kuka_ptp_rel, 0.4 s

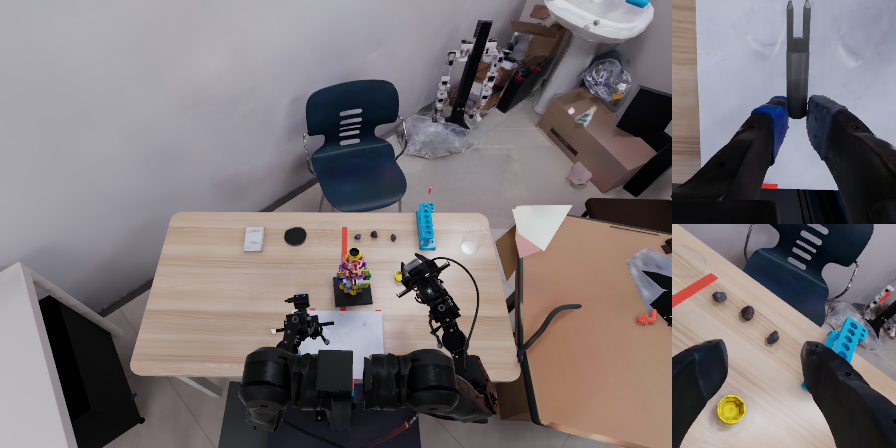R joints -4 37 -6 99 11 15 -9, 375 -180 234, 90 33 -29, 43 -82 39, 36. L joints 8 -10 13 104 -12 24 77, 215 114 73, 23 -6 -97, 12 -99 8, 10. Camera -139 9 1249, 53 2 -85, 1 -100 -2

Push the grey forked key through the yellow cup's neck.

R: PTP_REL {A1 0.57, A2 4.86, A3 -3.73, A4 -5.91, A5 -10.29, A6 2.24, A7 19.27}
R: GRIP(34.8)
L: PTP_REL {A1 -3.21, A2 -2.87, A3 6.05, A4 5.22, A5 -6.57, A6 -4.47, A7 0.16}
L: GRIP(0.0)
